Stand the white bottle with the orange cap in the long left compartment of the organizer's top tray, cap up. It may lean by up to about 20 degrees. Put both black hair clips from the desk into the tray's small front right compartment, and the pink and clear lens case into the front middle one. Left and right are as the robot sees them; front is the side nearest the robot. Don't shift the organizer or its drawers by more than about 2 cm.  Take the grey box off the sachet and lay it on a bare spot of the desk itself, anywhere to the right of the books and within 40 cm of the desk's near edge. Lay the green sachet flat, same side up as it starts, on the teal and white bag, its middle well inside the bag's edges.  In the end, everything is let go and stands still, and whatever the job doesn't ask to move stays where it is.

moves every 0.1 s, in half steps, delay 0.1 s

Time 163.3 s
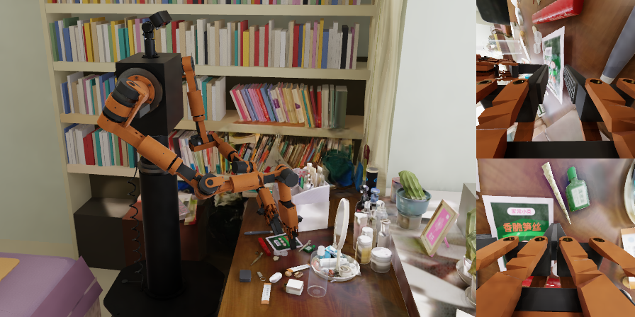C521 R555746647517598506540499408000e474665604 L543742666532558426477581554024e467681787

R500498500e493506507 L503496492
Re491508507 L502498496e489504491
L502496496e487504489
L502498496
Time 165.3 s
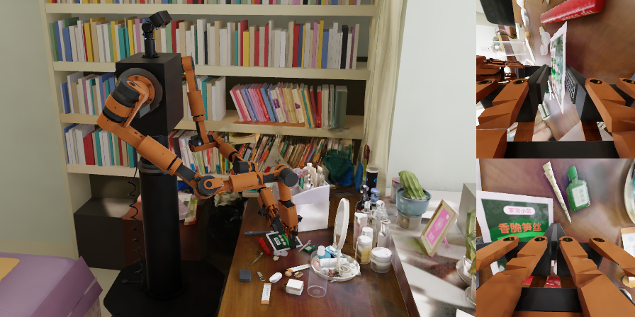C521 R555746647517598506540499408000e473665606 L544740661532556424478583552024e468680783

hold
hold
hold
R509466491 L498484500500500500475
R516434482 L500466500500500500475
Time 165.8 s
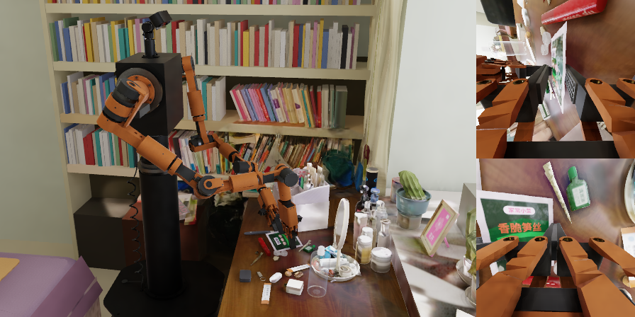C521 R554745647516599506540499408000e473665605 L544739661532556424478583551019e467680783

R489418465 L493458495500498500486
R455414452 L485458491500496500500
R447426449 L453454494502482502500
R454436456 L425448497506472503500
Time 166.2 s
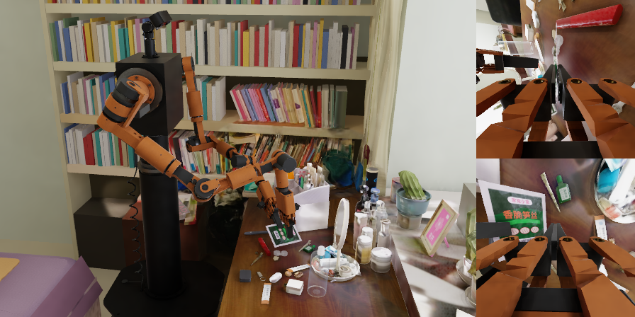C521 R550729640516599506540499408000e472665597 L542730660536556425476583550002e461682781

R467454469 L422470548507464507498e355530474
R480468478 L435486597507458507498e364522511
R489480487 L444500624509460505498
R493488493e492506499 L448504624509464505498
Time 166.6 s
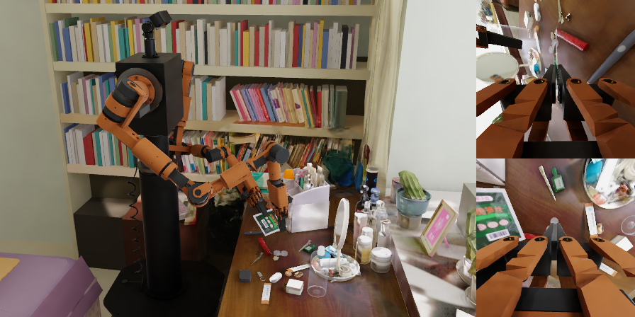C521 R543720634516599506540499408000e470666591 L528723673551561440459579545002e432688776

R496494496e492506505 L454504627509464507498e399498532
L458500629507462507498e415496538
L468494628507452509498
L476490625507442513498
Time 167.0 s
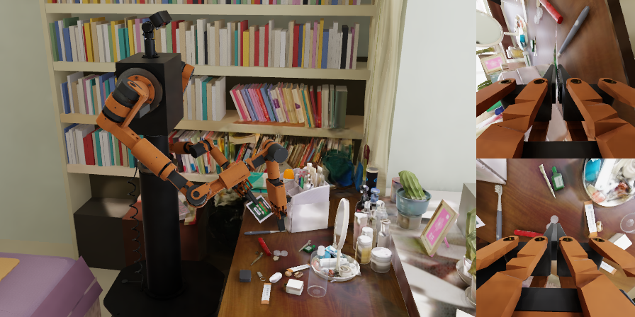C521 R542718634516599507540500408000e469666591 L520723700563567461442574534002e411688779

L489476618506436516498e465484449
L501468612504434518498e514494452
L505468618505440508498
L502472622502442500498
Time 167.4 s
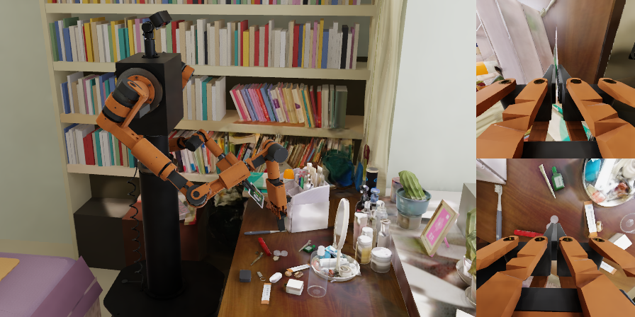C521 R542718634516599507540500408000e469666591 L518718725566575494425566505002e402684770

L499484633502444496498e510508521
L501486637501446492498e529520549
L521486635509456485498
L536488625512460481498
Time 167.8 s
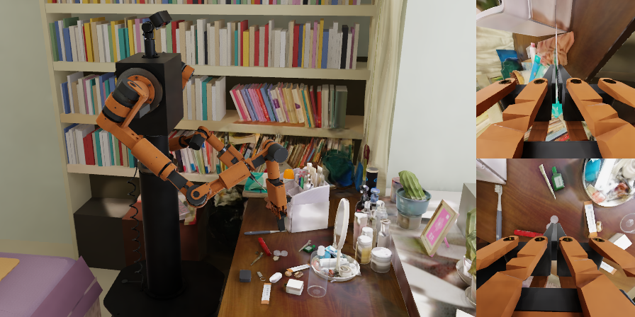C521 R542718634516599507540500408000e469666591 L519715753566572522432569476002e404685772

L550490622514464479498e559524571
L558490621514468477498e577526587
L552504603514476481498
L540524579511480485498
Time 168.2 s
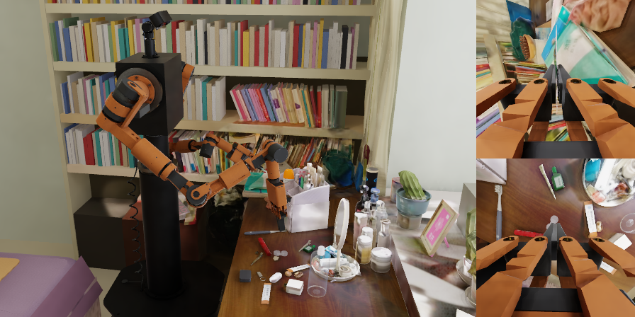C521 R542718634516599507540500408000e469666591 L528714779567559546452581466002e413688784

L520536540505490491498e526504538
L505540510e520504536
L502530500
L500518500
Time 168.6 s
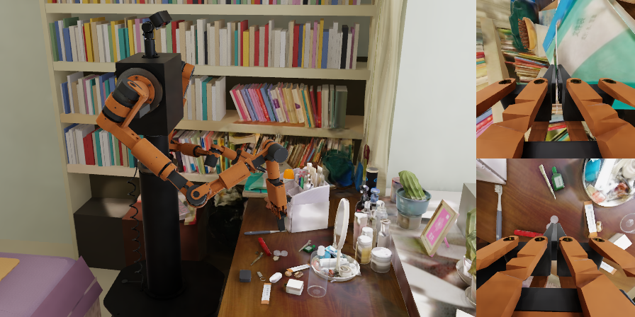C521 R542718634516599507540500408000e469666591 L532721786567554552459584466002e417689790

L500508500
hold
hold
hold
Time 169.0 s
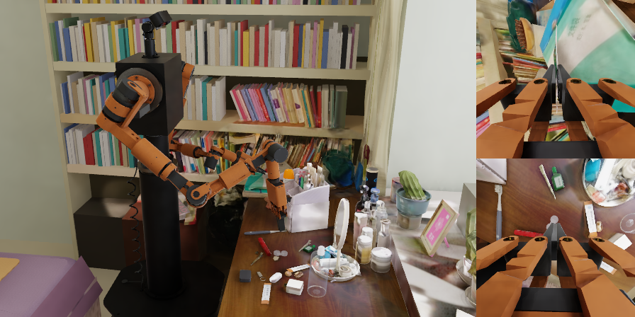C521 R542718634516599507540500408000e469666591 L532722786567554552458584466002e417689791

R500500500500500500540 L500500500500500500534
R500500500500500500540 L500500500500500500534
R502500502500500498534 L500500500500500500528
R500500500500500500514 L500500500500500500509
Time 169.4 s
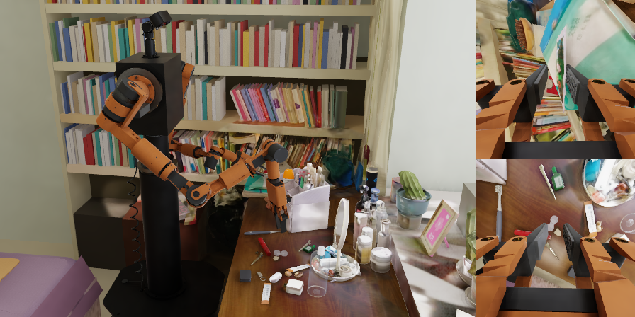C521 R542718634516599507540500408031e469666591 L532722786567554552458584466031e417689791

hold
hold
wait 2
L489506491
L476514482
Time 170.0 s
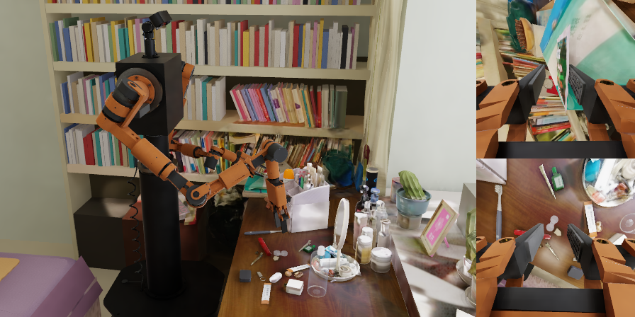C521 R542718634516598507540500408038e469666591 L532722786567553552459585466035e417689790

L470512479
L468504477
L470490477e494500499
L470478477e500500500
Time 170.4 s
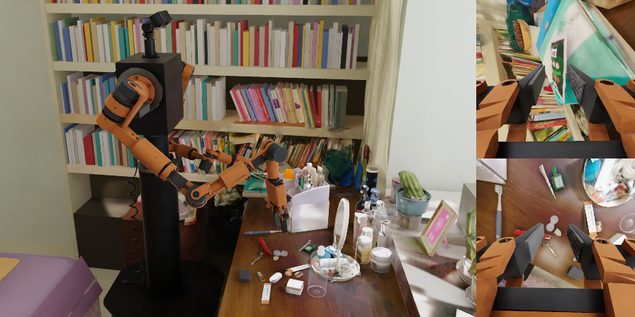C521 R542718634516598507540500408038e469666591 L526724782567553552458585467035e413689789

L476450480
L480428484
L485438487
L487456491e513502491
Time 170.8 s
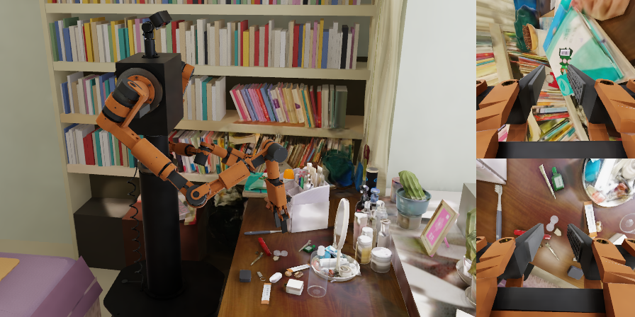C521 R542718634516598507540500408038e469666591 L521713778567553552459585467035e413689787

L491472495e514502499
L498482496
L500492498
hold
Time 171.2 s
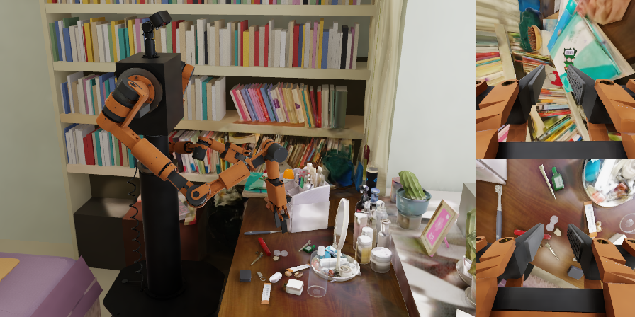C521 R542718634516598507540500408038e469666591 L520708777567553552459585467035e414689786

hold
hold
hold
hold
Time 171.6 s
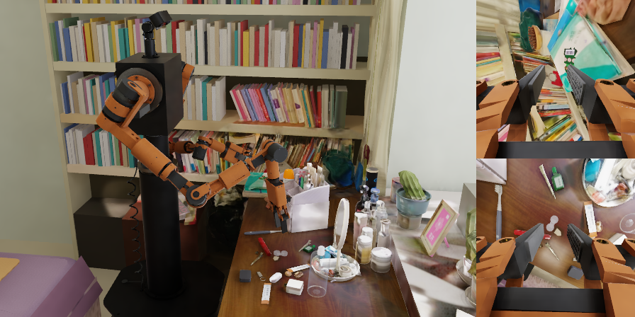C521 R542718634516598507540500408038e469666591 L520707777567553552459585467035e414689786

hold
hold
hold
hold
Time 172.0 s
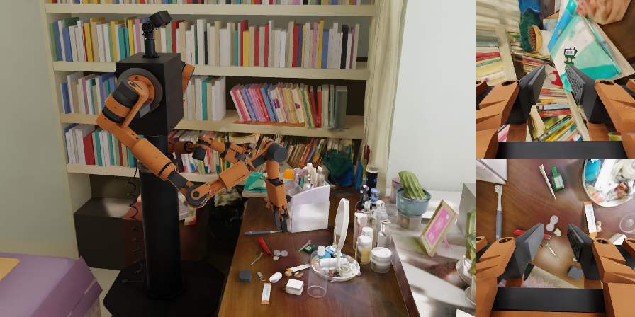C521 R542718634516598507540500408038e469666591 L520707777567553552458585467035e414689786

hold
hold
hold
hold
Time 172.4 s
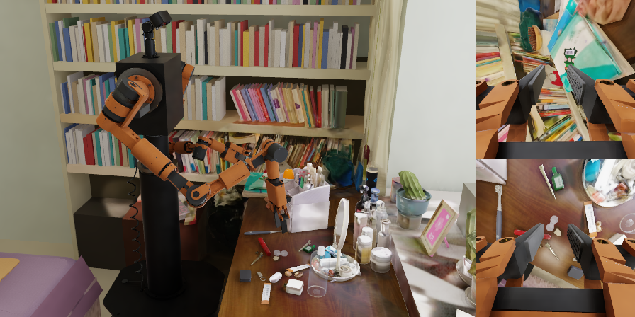C521 R542718634516598507540500408038e469666591 L520707777567553552458585467035e414689786

done
